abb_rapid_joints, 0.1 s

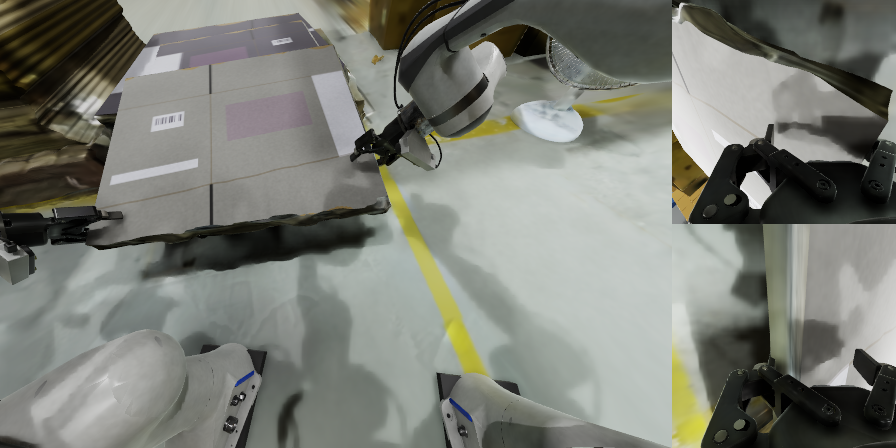R joints -4 23 22 -113 47 135 -38, 581 -3 189, -2 67 -74, -30 70 64, 88. L joints 39 5 26 -135 -54 117 74, 326 661 180, 58 -38 -73, -25 77 -59, 88. Camera 125 10 605, 49 9 -86, 10 -99 -5
T_ROB_R: MoveAbsJ [-4.3,22.9,22.4,-113.0,47.4,135.2,-37.6], vmax, fine, tool0;
T_ROB_R: g_MoveTo 87.6;
T_ROB_L: MoveAbsJ [39.4,4.8,26.0,-135.5,-53.8,117.3,73.7], vmax, fine, tool0;
T_ROB_L: g_MoveTo 87.6;

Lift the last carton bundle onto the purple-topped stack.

T_ROB_R: MoveAbsJ [-1.6,23.6,21.2,-101.5,41.0,125.0,-22.9], vmax, fine, tool0;
T_ROB_L: MoveAbsJ [36.5,-0.7,24.5,-130.4,-47.1,111.0,56.2], vmax, fine, tool0;
T_ROB_L: g_MoveTo 87.2;
